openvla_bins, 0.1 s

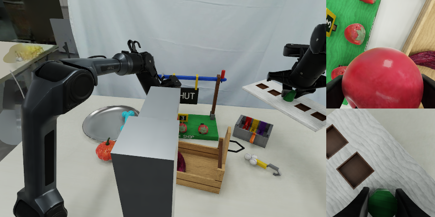R 382 -46 610, 15 45 88, 96 16 -24, 26. L 12 30 720, 34 75 57, 20 53 -82, 79. Camera 566, 0 -83 -56

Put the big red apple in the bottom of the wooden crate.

128 128 128 128 128 128 33 140 136 118 129 145 136 168
